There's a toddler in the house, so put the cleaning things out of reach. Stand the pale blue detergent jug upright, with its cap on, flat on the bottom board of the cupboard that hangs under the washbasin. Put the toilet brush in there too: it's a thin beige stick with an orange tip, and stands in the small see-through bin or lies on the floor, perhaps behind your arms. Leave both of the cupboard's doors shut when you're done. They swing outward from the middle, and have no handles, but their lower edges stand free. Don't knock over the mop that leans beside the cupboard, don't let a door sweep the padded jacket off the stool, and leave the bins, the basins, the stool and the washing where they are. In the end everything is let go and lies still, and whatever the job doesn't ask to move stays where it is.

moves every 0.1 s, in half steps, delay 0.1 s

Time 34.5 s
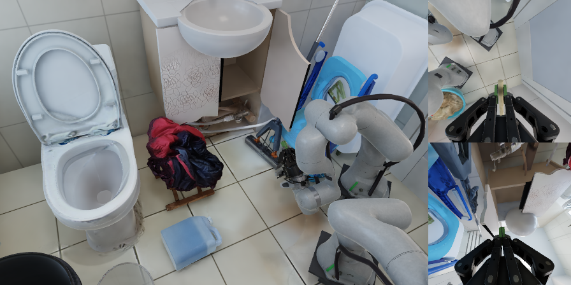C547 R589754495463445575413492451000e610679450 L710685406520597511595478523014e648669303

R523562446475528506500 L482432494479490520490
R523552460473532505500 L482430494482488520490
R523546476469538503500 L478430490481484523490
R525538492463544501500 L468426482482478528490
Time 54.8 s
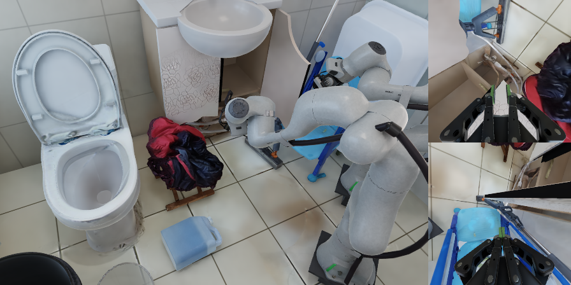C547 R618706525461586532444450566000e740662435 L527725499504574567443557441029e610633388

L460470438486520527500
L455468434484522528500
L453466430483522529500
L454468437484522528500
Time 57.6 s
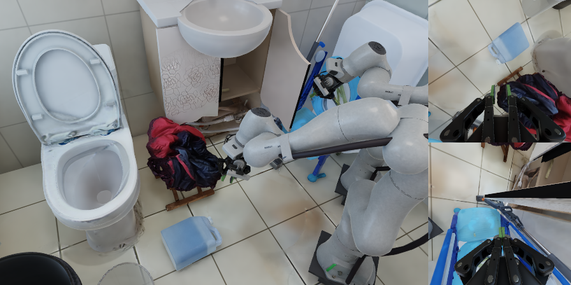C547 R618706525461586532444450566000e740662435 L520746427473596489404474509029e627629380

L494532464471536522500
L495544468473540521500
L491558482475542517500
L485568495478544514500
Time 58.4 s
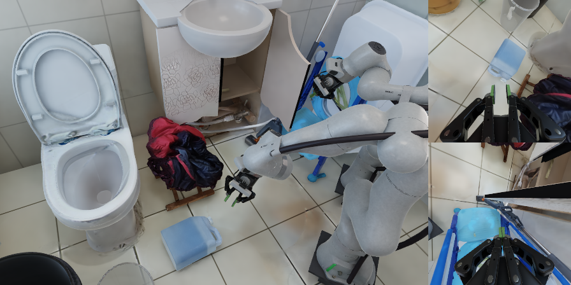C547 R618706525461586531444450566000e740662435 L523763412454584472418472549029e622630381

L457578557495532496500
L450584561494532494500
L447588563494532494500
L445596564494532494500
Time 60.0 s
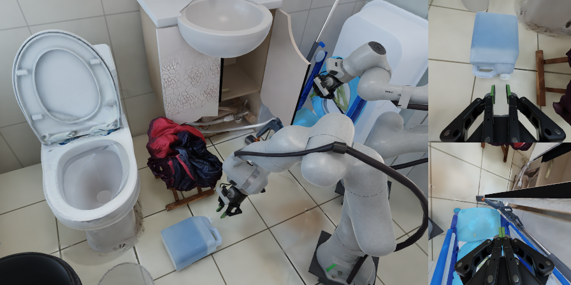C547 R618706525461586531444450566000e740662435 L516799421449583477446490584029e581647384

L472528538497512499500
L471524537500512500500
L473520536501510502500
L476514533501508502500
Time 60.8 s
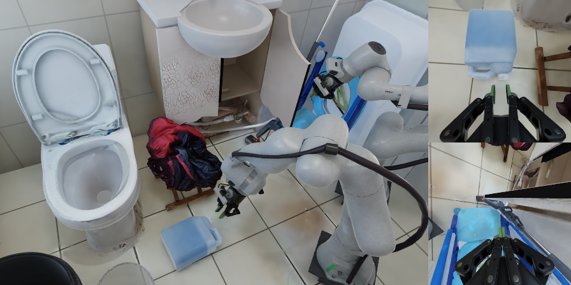C547 R618706525461586531444450566000e740662435 L514801422448583478450492586029e578650385

L486510520
L494508509
L497504499
L500498496
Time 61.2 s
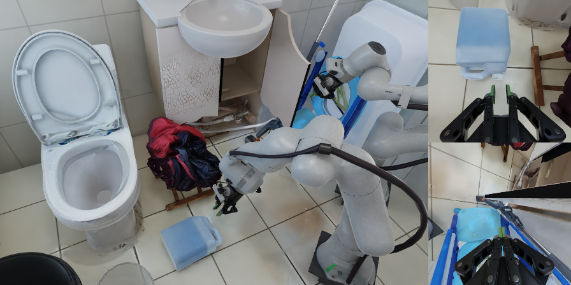C547 R618706525461586531444450566000e740662435 L512803426448583479451491587029e577652386

L502494496
L503494498
L502494499
L503494498
L503494498
L503494498
L503494498
L503494498
L499506494502498499519
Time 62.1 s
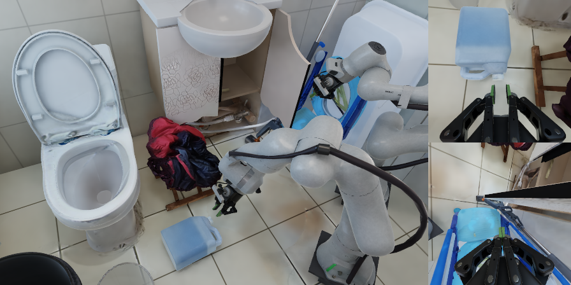C547 R618706525461586531444450566000e740662435 L511803426448583479451491587029e576652386

L495518489502498499519
L491532485502498499518
L485544483502498499505
L483556487
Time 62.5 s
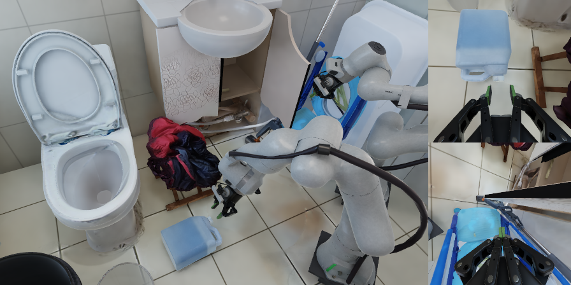C547 R618706525461586531444450566000e740662435 L510804424447582479452492587048e576652386

L481562493503496498500
L483556499505496497500
L482552502503494498500e456546485
L482546502503494498500e458544481
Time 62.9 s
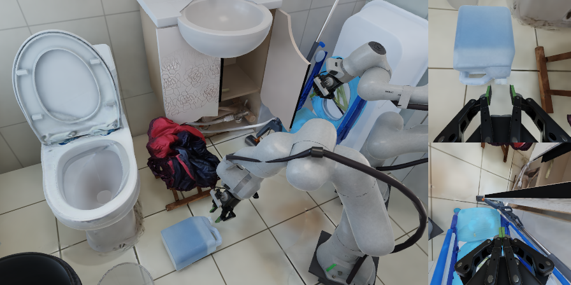C547 R618706525461586531444450566000e740662435 L509808422447582479453492588048e573655386

L482542502503494498500
L482538502
L482538502
L483536503
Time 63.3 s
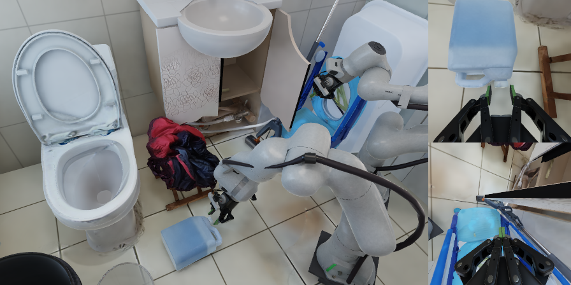C547 R618706525461586531444450566000e740662435 L507811421448583479451492587048e570658384

L486536504
L488532503e472534484
L489528502e474530485
L492524502
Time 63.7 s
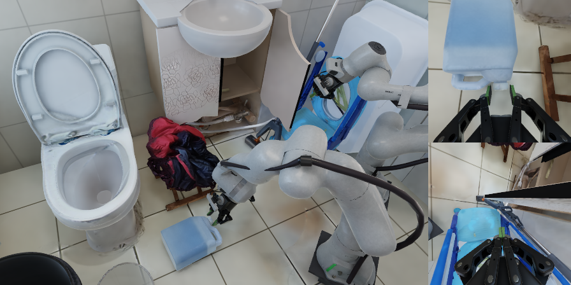C547 R618706525461586531444450566000e740662435 L506813421448583479452491587048e568660383

L495522503
L495520503
L496518505
L498514504
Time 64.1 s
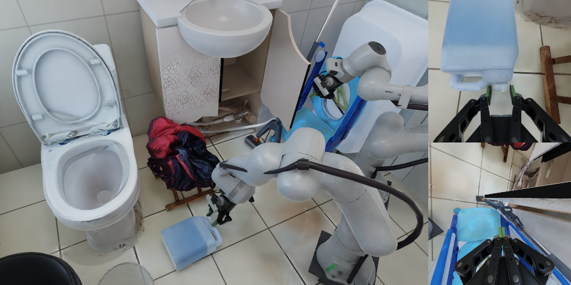C547 R618706525461586531444450566000e740662435 L505815421448583479451491587048e567662382

L499510503
L498502501
hold
L499494498
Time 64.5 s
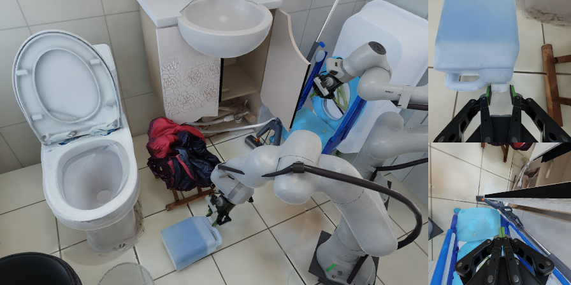C547 R618706525461586531444450566000e740662435 L505817422449583479450491586048e565664382

L501494497
L502494499
L503494498
L503494498
L502494496
L502494496
L502494496
L500494493500502500460
L501494490500502500460
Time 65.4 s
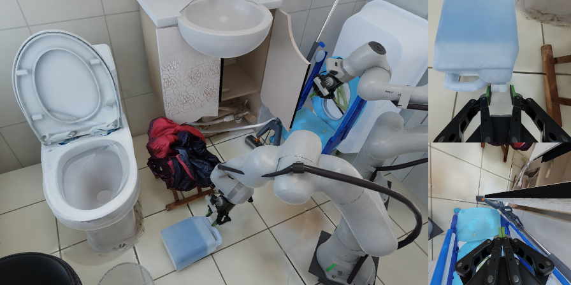C547 R618706525461586531444450566000e740662435 L505817422449583479450491586048e565664382

L501494490500502500460
L499494491500500500461
L499494491500500500461
L499494491500500500461e501498486
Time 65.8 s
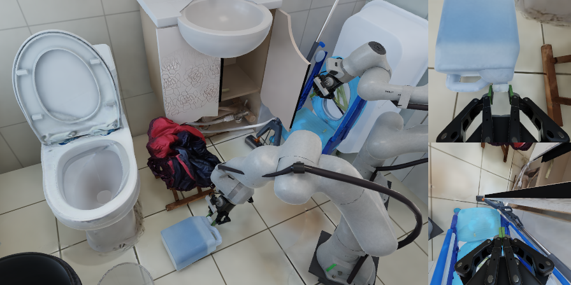C547 R618706525461586531444450566000e740662435 L505817422448583479451491586039e565664381

L498488492e503494482
L496482490
L492472491
L488462488
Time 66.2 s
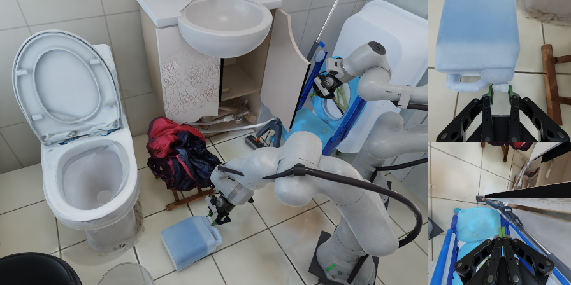C547 R618706525461586531444450566000e740662435 L505816421449584480451491586039e565664380

L483448487498498504490
L479434485498496504490
L471418480497494502490
L467406476497494502490
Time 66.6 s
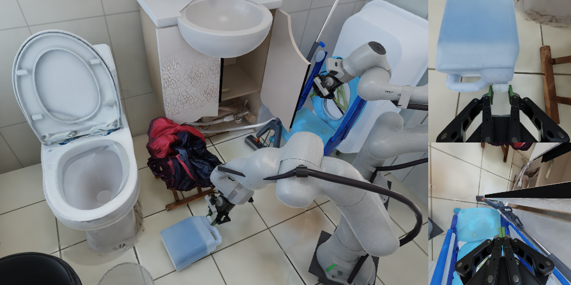C547 R618706525461586531444450566000e740662435 L505814421449584480451491586039e566662378

L459394471497494502490
L455390464497494502490
L450390460495494503490
L446392458495494503490
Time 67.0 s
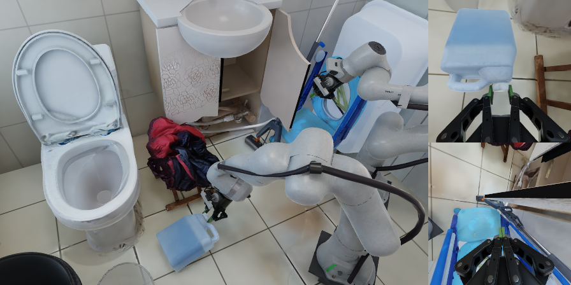C547 R618706525461586531444450566000e740662435 L500804419450584479449491586039e571656376

L443398457495492503490
L441404457494492501490
L437410454494494501490
L431414456492496502490
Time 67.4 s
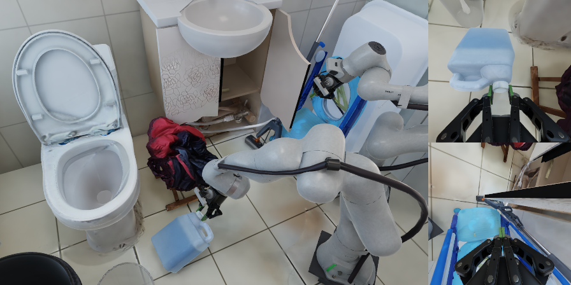C547 R618706525461586531444450566000e740662435 L493792414450584477447492585039e576650374

L425420454490496504490
L422424456490498504490
L417432457490498504490
L415438456490500504490
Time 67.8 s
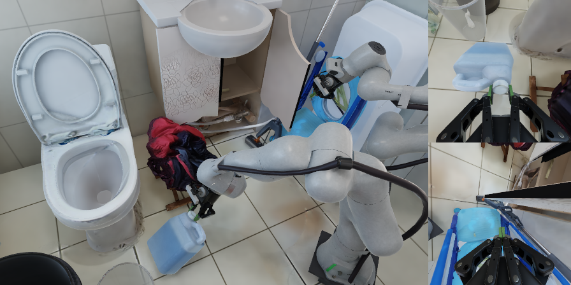C547 R618706525461586531444450566000e740662435 L485783408449582474447494585039e580647373

L411444454489500505490
L409450455489500505490
L406456454490502504490
L404464458490502504490
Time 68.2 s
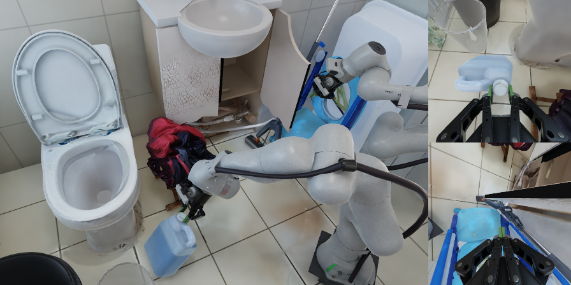C547 R618706525461586531444450566000e740662435 L475775401447580471449497586039e580647370

L406472461492502502490
L407478463492502502490
L411486465494502501490
L413490469495500503490
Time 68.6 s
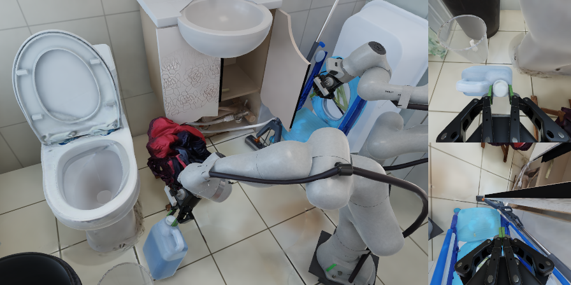C547 R618706525461586531444450566000e740662435 L464772395444577469450499587039e578649369

L418494470
L425498473
L442500482
L447502486
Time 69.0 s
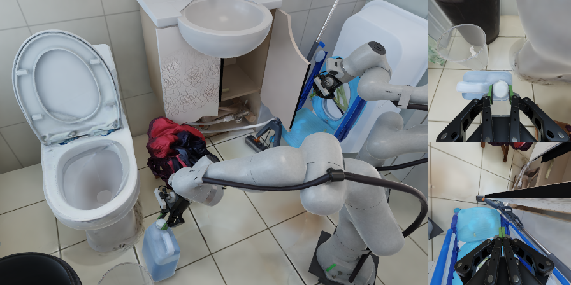C547 R618706525461586531444450566000e740662435 L455771390443576468451500587039e574653367

L452502487
L458502488
L459504490
L462504491
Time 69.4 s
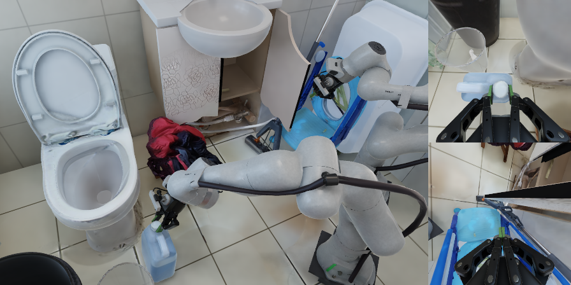C547 R618706525461586531444450566000e740662435 L451771388443576468451500587039e572655366

L462504491
L468502494
L468504494
L468504494
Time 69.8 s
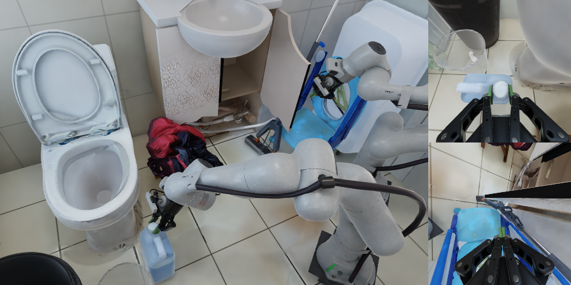C547 R618706525461586531444450566000e740662435 L448771386443575468451500587039e570656365

L469504495
L473504498
L478502499
L482502502
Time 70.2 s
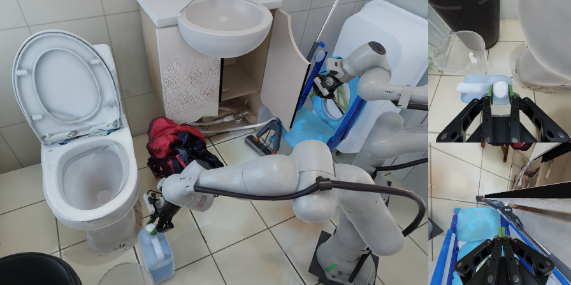C547 R618706525461586531444450566000e740662435 L446772385443575468450500587039e570658365

L483502503
L485502502
L487500506
L491500505
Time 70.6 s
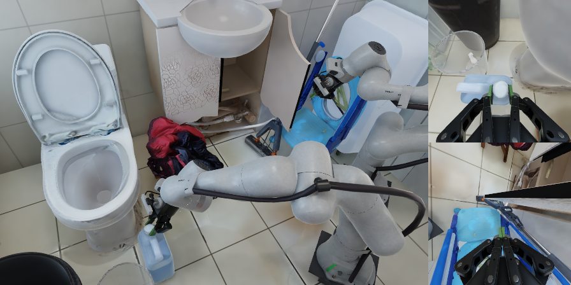C547 R618706525461586531444450566000e740662435 L445772385444576468450500587039e569658365

L494500506
L494500506
L496500505
L496500505
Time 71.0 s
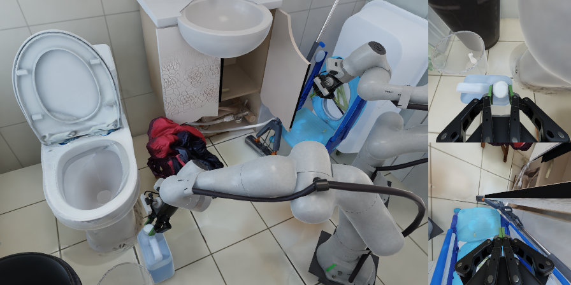C547 R618706525461586531444450566000e740662435 L445772385444576467450500587039e569659365

L496500505
L497500507
L497500507
L499500505
L498500504
hold
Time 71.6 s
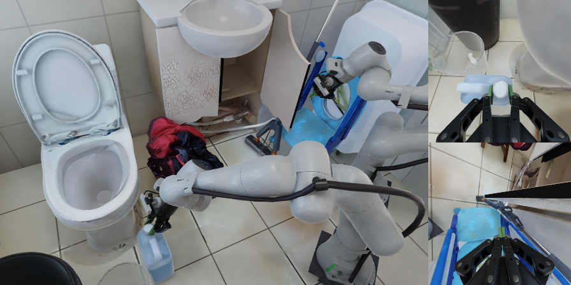C547 R618706525461586531444450566000e740662435 L444772385444576467450500587039e568659365

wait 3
L501498502500500500519
L501494502500500500519
L507476503500500500519
L513460506500500500512
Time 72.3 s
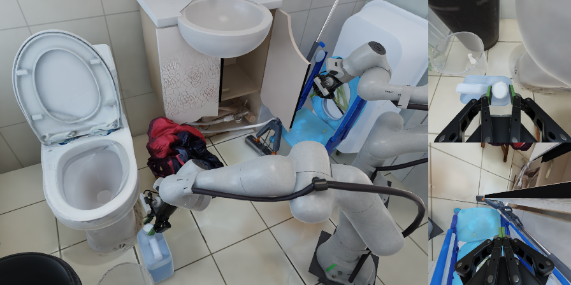C547 R618706525461586531444450566000e740662435 L443771386443576468450500587051e568659365

L548440499
L579416494500498496500
L600412476500490493500
L620424448500482488500
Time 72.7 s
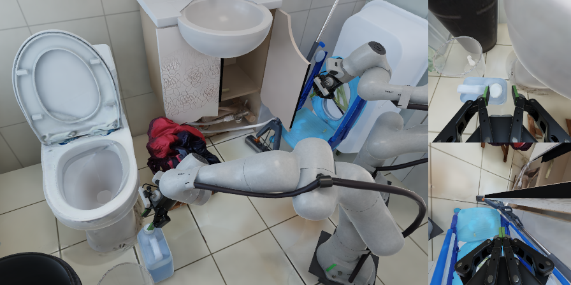C547 R618706525461586531444450566000e740662435 L443763389442575469449497586058e571655366

L628446422498476485500
L631466408498470482500
L628478406500468481500
L626482407502466480500
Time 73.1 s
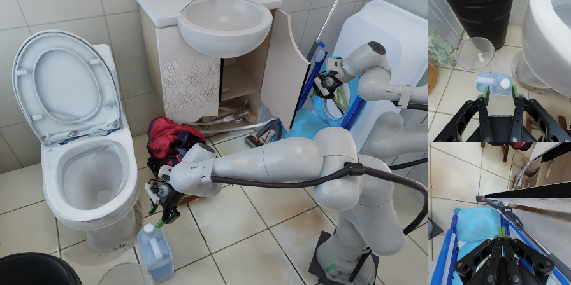C547 R618706525461586531444450566000e740662435 L454751383448578464440496580058e582646367

L602492429500476484500
L602490429504474484500
L606488428508470483500
L594494435508474483500
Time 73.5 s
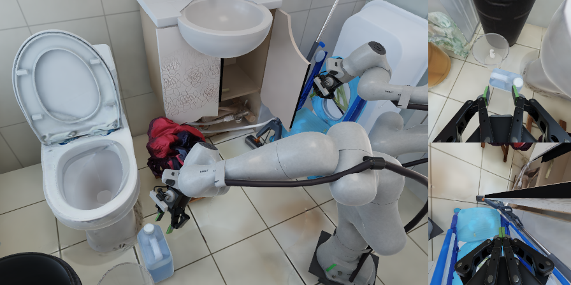C547 R618706525461586531444450566000e740662435 L463748375458582461429497570058e589641367

L588490437514474484500
L585492443519470486500
L577496453528470485500
L567500459534470486500
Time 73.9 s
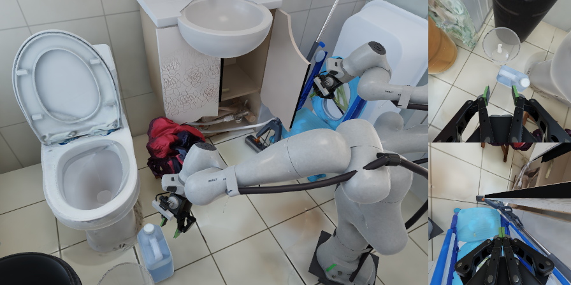C547 R618706525461586531444450566000e740662435 L469744369467587465419493559058e594638367

L559504466538472486500
L551508471541472487500
L544508476542472488500
L539506479543472490500
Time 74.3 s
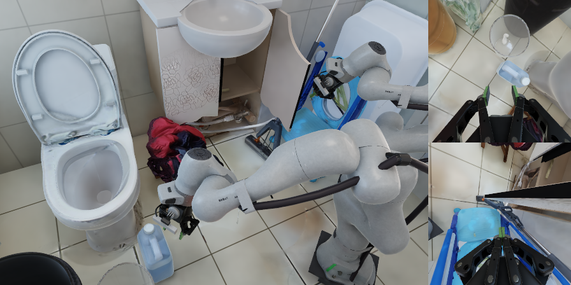C547 R618706525461586531444450566000e740662435 L473743367476595480411486544058e597637365

L532504480543472490500
L531502481543474490500
L529506482543474490500e509496492
L526508484543474490500e504500488
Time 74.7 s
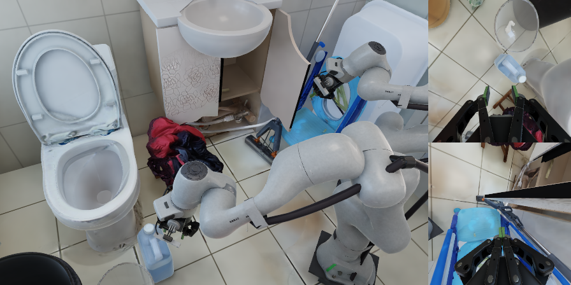C547 R618706525461586531444450566000e740662435 L473742367479598501406480527058e598636363

L520514487545474489500
L515518491545476489500
L506522491548476490500
L500528488550476490500
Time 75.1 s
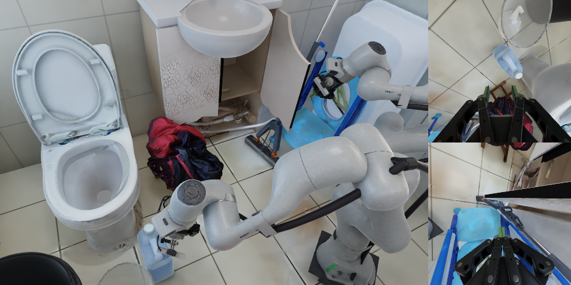C547 R618706525461586531444450566000e740662435 L473741367480596520403478509058e598637361

L492534491551478492500
L487536494552478494500
L480538498552478494500
L477538500555480494500
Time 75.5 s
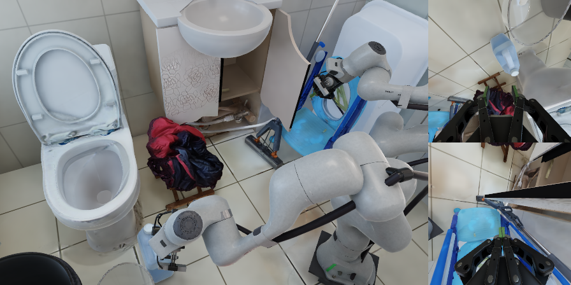C547 R618706525461586531444450566000e740662435 L470743367477589540403479492058e594640355

L472538503555480494500
L467538504556480496500
L463540504556480499500
L461540505556480499500e458562432
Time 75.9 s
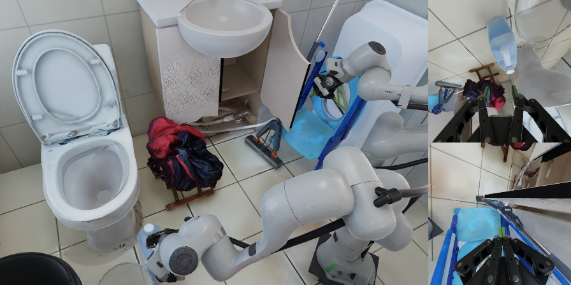C547 R618706525461586531444450566000e740662435 L464748368473576559404484476058e588646347

L475530501542486500500e470546451
L478526502539488499500
L481522500535488500500
L485518498535488500500
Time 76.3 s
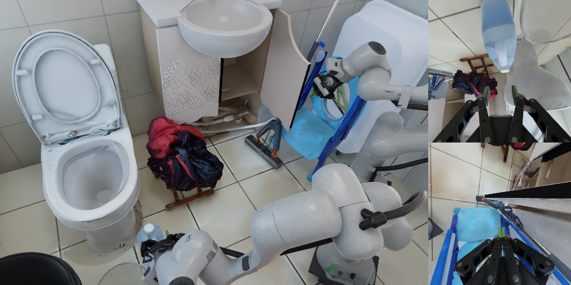C547 R618706525461586531444450566000e740662435 L457752369467562571407490466058e582654340

L494516494528492499500
L497514495525494499500
L498512497523494500500
L497510499523492500500
